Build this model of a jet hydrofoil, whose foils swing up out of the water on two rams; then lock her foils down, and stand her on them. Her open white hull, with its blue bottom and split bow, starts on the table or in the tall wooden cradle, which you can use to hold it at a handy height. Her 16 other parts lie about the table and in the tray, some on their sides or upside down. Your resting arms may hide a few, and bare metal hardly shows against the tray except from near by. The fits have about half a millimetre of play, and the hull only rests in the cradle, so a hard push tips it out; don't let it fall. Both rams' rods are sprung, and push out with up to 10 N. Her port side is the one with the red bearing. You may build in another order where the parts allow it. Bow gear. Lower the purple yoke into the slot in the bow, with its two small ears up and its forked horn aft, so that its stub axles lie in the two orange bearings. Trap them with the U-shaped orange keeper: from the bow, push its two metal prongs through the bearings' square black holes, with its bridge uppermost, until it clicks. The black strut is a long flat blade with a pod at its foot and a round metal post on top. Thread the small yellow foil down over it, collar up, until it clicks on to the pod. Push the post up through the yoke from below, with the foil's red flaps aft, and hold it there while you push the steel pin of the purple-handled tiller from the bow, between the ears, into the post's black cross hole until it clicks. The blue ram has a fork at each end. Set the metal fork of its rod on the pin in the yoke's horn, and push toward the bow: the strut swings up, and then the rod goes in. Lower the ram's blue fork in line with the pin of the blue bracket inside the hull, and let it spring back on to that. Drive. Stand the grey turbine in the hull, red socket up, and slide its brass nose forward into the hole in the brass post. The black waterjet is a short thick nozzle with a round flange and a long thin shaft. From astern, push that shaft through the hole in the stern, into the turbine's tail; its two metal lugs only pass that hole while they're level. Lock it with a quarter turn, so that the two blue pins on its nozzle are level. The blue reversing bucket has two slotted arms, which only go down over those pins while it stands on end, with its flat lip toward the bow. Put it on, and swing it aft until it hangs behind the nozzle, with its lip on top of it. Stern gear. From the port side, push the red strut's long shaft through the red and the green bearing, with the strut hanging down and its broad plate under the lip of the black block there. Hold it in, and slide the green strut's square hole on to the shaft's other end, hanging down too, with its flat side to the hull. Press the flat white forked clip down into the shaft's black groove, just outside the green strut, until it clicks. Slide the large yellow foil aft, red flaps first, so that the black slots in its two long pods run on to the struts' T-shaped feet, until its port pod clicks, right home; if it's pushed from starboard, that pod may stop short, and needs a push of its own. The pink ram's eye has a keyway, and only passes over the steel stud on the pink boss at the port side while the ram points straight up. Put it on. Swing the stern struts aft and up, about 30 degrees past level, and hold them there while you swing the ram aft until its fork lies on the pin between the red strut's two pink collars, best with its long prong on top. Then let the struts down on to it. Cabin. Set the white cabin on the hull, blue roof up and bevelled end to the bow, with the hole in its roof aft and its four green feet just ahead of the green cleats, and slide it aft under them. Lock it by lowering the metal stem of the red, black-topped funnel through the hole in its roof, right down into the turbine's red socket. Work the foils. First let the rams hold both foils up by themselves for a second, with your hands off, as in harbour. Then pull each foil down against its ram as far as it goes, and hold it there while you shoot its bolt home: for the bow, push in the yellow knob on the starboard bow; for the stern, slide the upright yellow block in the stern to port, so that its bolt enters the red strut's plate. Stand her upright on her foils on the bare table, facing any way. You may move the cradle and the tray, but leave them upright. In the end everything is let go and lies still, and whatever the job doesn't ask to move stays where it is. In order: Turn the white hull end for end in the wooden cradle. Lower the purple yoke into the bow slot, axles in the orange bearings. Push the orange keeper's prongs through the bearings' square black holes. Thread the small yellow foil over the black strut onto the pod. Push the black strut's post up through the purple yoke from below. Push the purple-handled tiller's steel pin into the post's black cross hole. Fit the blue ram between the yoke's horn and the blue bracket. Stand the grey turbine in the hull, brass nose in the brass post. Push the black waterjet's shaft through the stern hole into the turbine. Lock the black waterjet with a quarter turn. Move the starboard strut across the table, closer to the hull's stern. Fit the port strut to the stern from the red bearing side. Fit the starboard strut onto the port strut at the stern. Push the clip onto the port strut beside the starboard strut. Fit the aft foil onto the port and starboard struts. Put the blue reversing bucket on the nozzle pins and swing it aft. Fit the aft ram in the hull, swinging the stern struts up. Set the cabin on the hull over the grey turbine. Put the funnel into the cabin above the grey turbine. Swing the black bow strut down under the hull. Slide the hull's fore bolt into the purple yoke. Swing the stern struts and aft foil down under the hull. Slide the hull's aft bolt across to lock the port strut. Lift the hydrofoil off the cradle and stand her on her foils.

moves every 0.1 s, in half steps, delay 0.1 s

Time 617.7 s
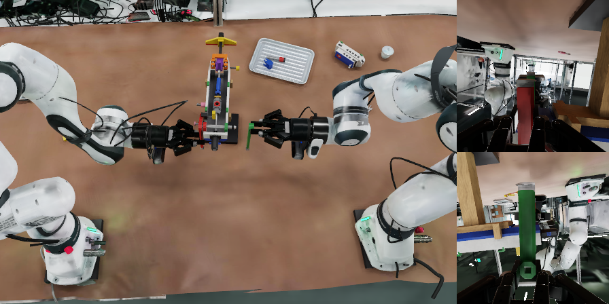C565 R517740386400500504496490401026e621635339 L480757385600505497502511599024e366649361

L506500504
L505500502
L503500503
L503500503
L503500503
L503500503
R491500499 L503500503
R483502500 L503500503
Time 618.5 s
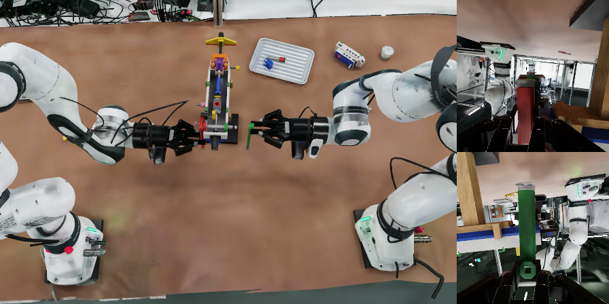C565 R517740386400500504496490401026e621635339 L481757385600504497502511599024e366649361

R478502500 L503500503
R471502499
R476506499
R477508501
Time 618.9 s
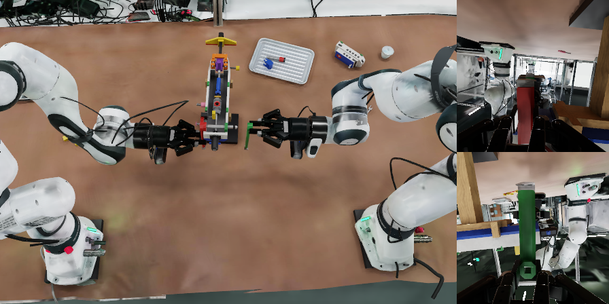C565 R516739386400499503497491400026e620635338 L482758385600504497502510599024e366650362

R477512503
R476514505
R474514506
R473516507
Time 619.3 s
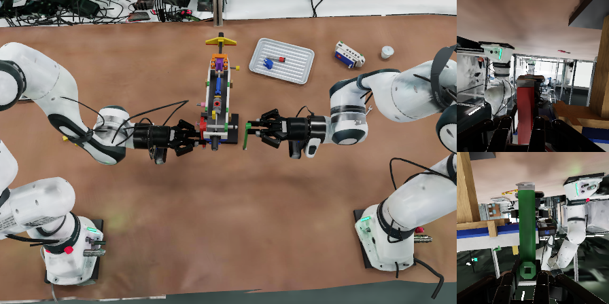C565 R515738385400499502498491400026e620635338 L482758385600504498502510599024e366650362

R471516508
R474518506
R479518506
R481518508
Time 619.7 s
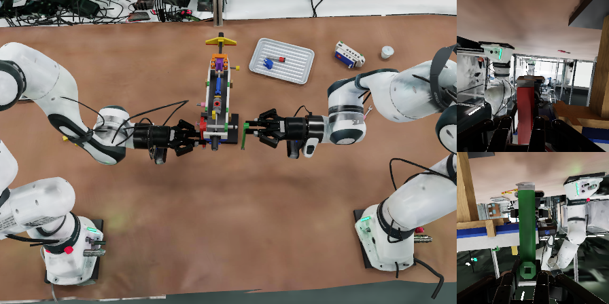C565 R513738385400499502498491400026e620635338 L482758385600504498502510599024e365650362

R483518507497504497490
R483518507
R483518507
R485516506
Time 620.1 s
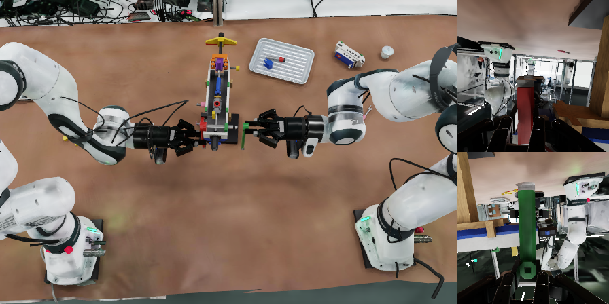C565 R513738385400499502498491400026e620635339 L482758386600504498502510599024e365650362

R485516506
R485516506
R485516506
R485516506
R486516503
R488512503
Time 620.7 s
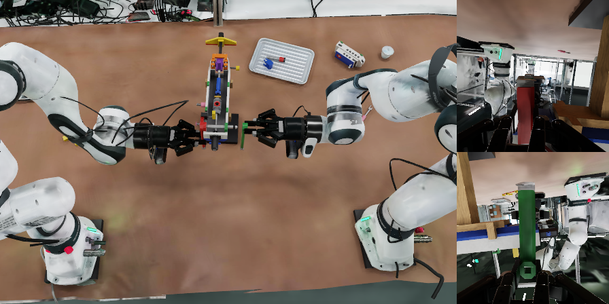C565 R512739386400500503497490401026e619635339 L482758386600504498502510599024e365650362

R494508502
R497504503
hold
hold
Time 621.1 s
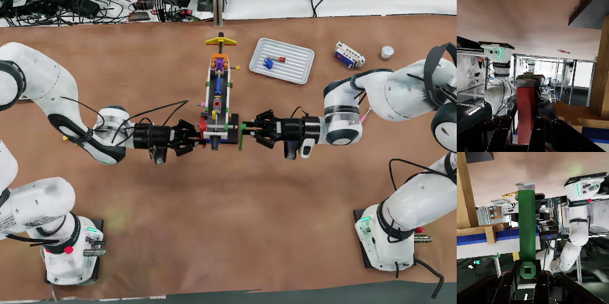C565 R511740386400500503497489401026e618636340 L482758386600504498502510599024e365650362

hold
hold
R496502502
R496502500503502501490
R494502500
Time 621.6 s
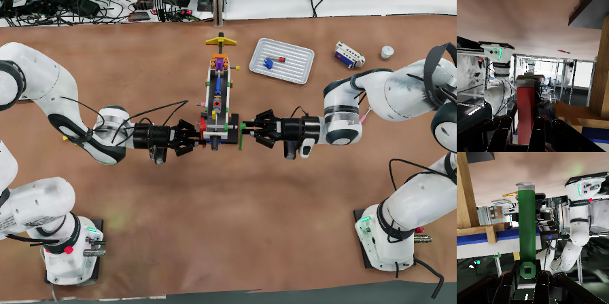C565 R511740386400500504496489401026e618636340 L482758386600504498502510599024e365650362

R493502499503500503490
R494502500
R494502502
hold
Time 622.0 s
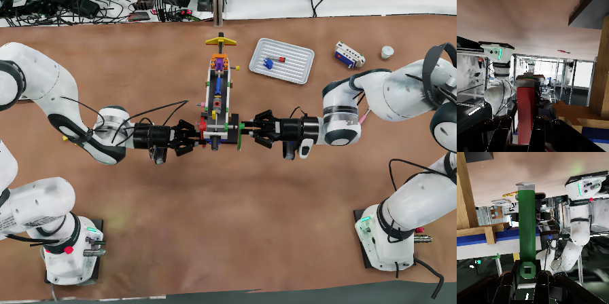C565 R510740386400500504496488401026e618636341 L482758386600504498502510599024e365650362

hold
hold
R498498496
R498498496
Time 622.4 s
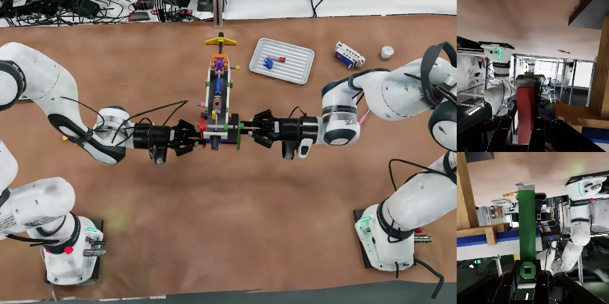C565 R509740386400500504496489401026e617636342 L482758386600504498502510599024e365650362

R498496496
R499496498
hold
hold
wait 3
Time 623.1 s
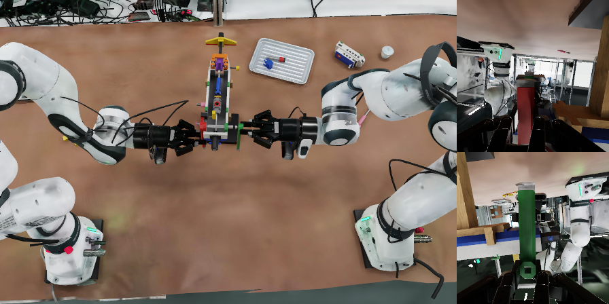C565 R509740386400500504496490401026e617636342 L482758386600504498502510599024e365650362

hold
R499500498
R497500499
R496500500
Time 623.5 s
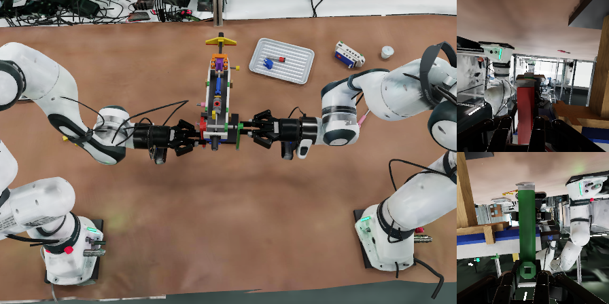C565 R509740386400499504496490401026e617636342 L482758386600504498502510599024e365650362

R493500499
R491500499
R491500499
R491500499
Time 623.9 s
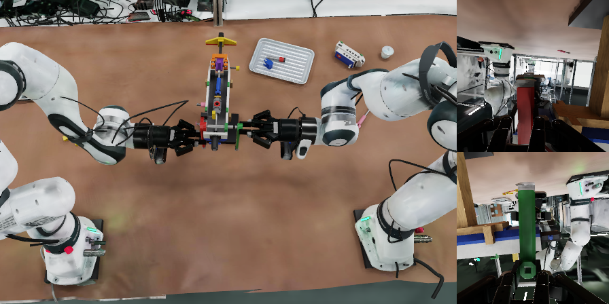C565 R508740386400498504496490401026e617637342 L482758386600504498502510599024e365650362

R492502501
R490502502
R490502502
R489502500
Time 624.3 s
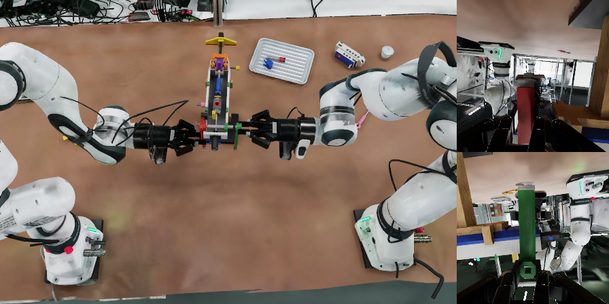C565 R507740386400498504496490401026e616637343 L482758386600504498502510599024e365650362

R489500500
R489500500
R489500500
R491500499
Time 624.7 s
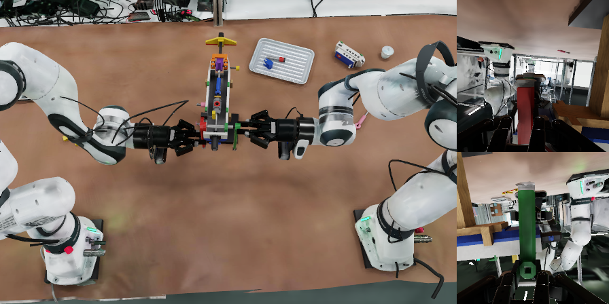C565 R506740386400498504496490401026e616637343 L482758386600504498502510599024e365650362

R491500499
R494500500
R494500500
R496500500
R496500500
R496500500
R496500500
R496500500
R496500500
hold
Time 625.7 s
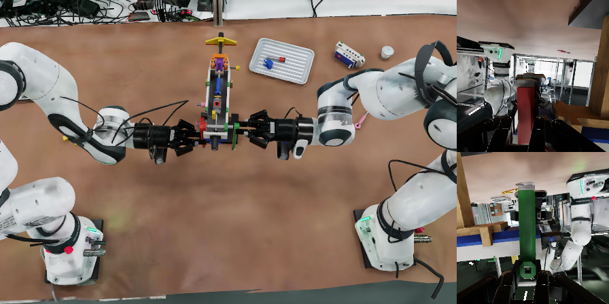C565 R506740386400498504496490401026e615637343 L482757386600504498502510599024e365650362

hold
hold
hold
hold
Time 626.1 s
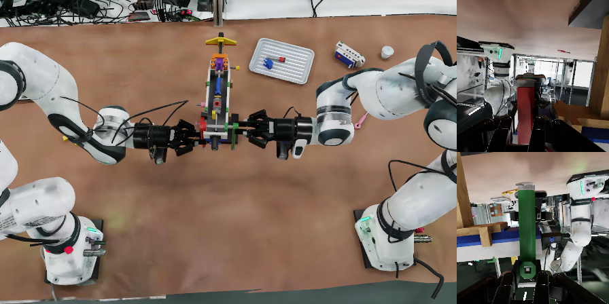C565 R505740386400498504497491401026e615637343 L482757386600504498502510599024e365650362

R497500499
R491500499
R487500499
R481500501
R480500499
R478500500
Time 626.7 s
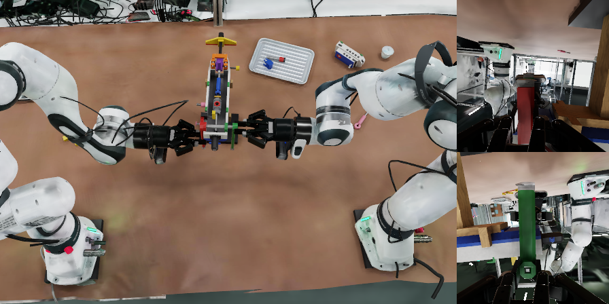C565 R504740386400499504496490401026e615637343 L482757386600504498502510599024e365650362

R478500500
R477500501
R476500499
R474500500
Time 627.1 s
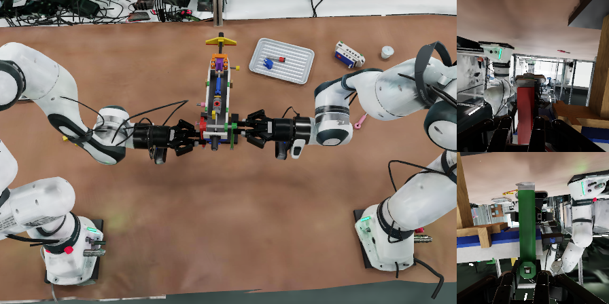C565 R504740386400499504496491401026e615637343 L481758386600504498502510599024e365650362

R474500500
R474500500
R477500501
R480500499
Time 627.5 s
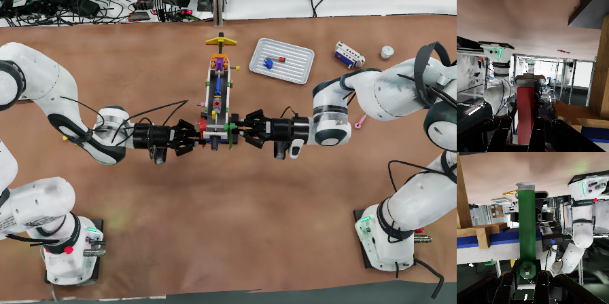C565 R502740386400500504496491401026e615637343 L481757386600503498502510599024e365650362

R485500500
R489500500
R491500499
R491500499
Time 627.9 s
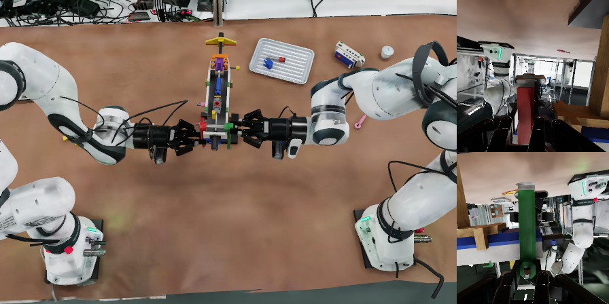C565 R501740386400499504496491401026e614637344 L481757386600503498502510599024e365650362

R493500499
R494500500
R494500500
R494500500
R496500500
R496500500
R496500500
R491500499 L502500499
R489500500 L504500500
R487500501 L508500499
R485500500 L511500500
R483500500 L513500499
R480500499 L514500498
R480500499 L514500498
R481500501 L514500498
R481500501 L514500498
R481500501 L514500498
R481500501 L514500498
R481500501 L514500498
R481500501 L514500498
R481500501 L514500498
R489500500500500500514 L506500500500500500514
R498498501500500500513 L499500503500500500513
R498498501500500500513 L498500501500500500513
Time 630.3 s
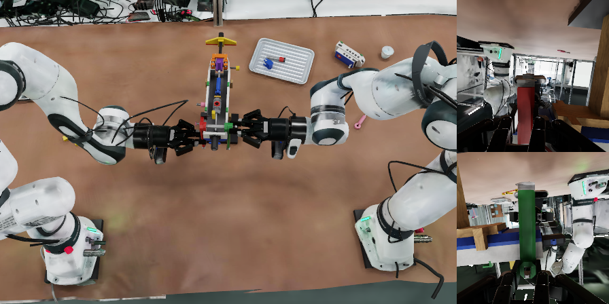C565 R500740386400499504496490401028e614638344 L482757386600503498502510599027e365650362

R501500502500500500508 L497502499503502501508
R523504504 L465510488
R543506504 L433512484502504506500
R560506504 L406514480502506506500
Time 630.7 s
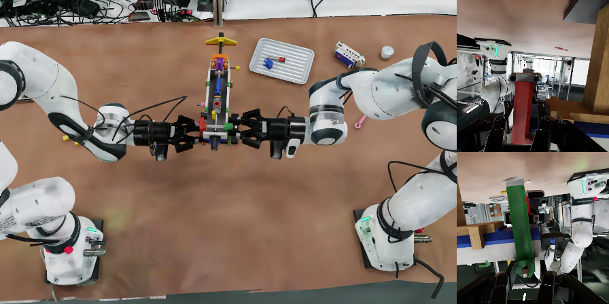C565 R500739386400499503497491400039e614638344 L481756389600502499500511599037e364650362

R561504501 L407514479503506507500
R573498498 L397520481507508517500
R581492493 L396524473511516526500
R589486492 L396526467513520531500
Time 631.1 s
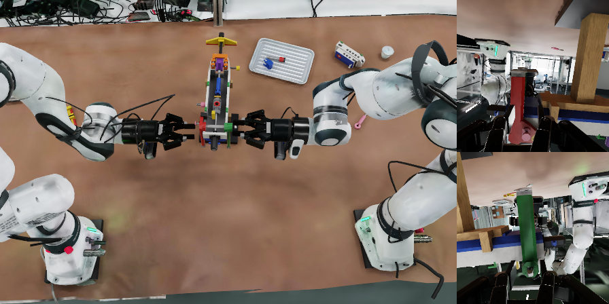C565 R504742387400500505495490401039e614637344 L470756392600502500500510599038e361648359

R578482490 L389530467515524537500
R561480490 L385532467517526543500
R544478486 L398532466516524539500
R536478488 L397534469517524541500
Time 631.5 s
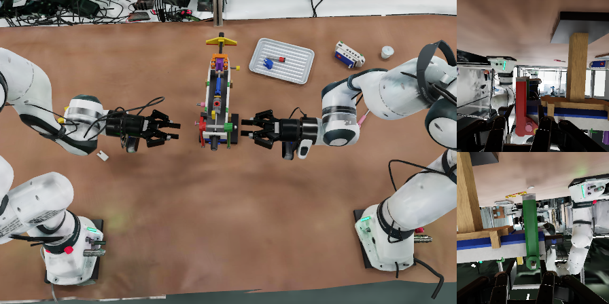C565 R510742387400500505495490401039e616637343 L457758393599516493507504600038e362642350

R534480488 L395538469517524543500
R534482488 L401538469516522539500
R534482488 L395540476517522541500
R534482488 L391544477518522544500
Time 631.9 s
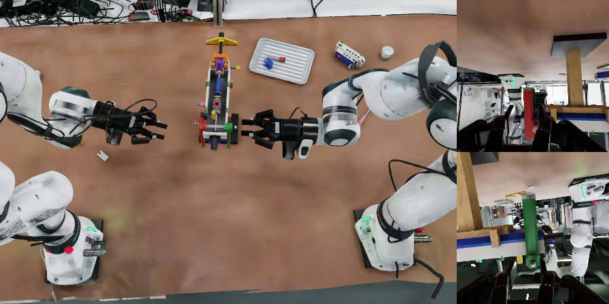C565 R510742387400500505495490401039e617637343 L445761393594531486515499599038e365638342

R531484492 L398542479517520541500
R526484494 L394540483517522543500
R523486493 L390538484517522543500
R522486495 L397536486517520541500
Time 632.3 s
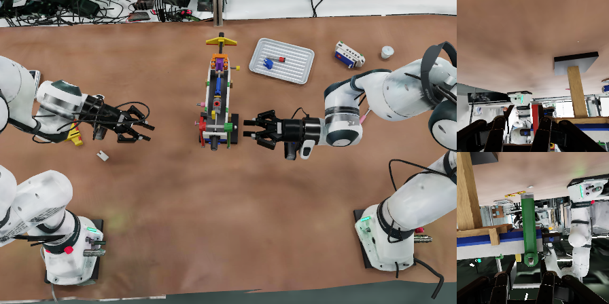C565 R511742387400500505495491401039e617636342 L433765393586547481524495597038e368636336

R522486495 L393534492517520541500
R522486495 L389534491517522543500
R522486495 L396532493516522539500
R522486495 L392530494516522539500
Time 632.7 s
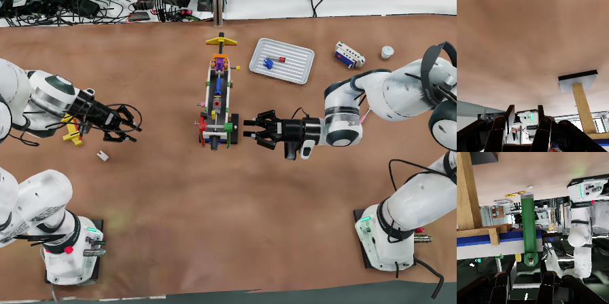C565 R511742386400500505495491401039e618636342 L420768393576562479532493594038e371635331

R522486495 L388532496517522541500
R520488496 L396530495516522539500
R514490497 L393528496516522539500
R507494497 L388528496517524541500
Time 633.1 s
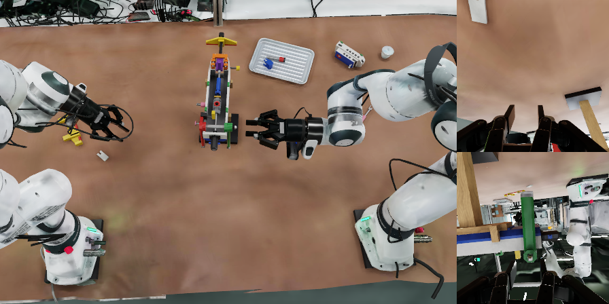C565 R514741386400499504496491400039e619636341 L408772395563574478541492591038e373634329

R501496497 L394524495515522537500
L393524496516522539500
L387526494517522541500
L394526494516522539500
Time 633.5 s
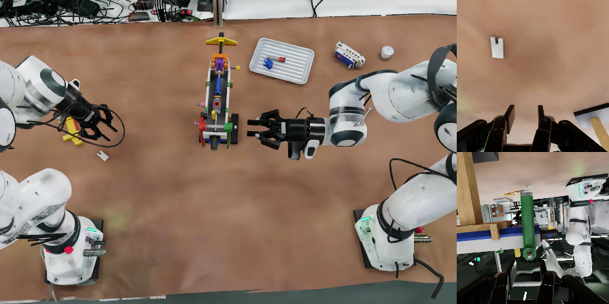C565 R514740386400499504496491400039e619635339 L395775397549584479549493587038e374634327

L394528489516522539500
L400528487513522538500
L405526485512522536500
L420522483510520530500
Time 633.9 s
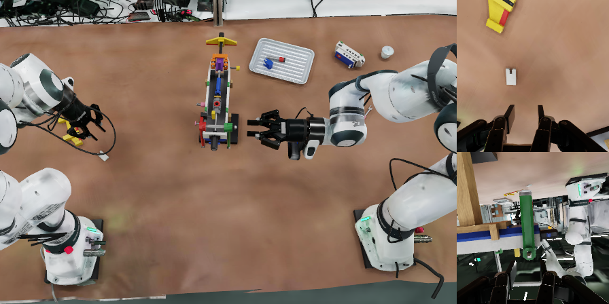C565 R514740386400499504496491401039e619635339 L383778398535592482556495583038e375634326

L440526481507516523500
L457530479506514519500
L467532477504512516500
L474534478503512512500
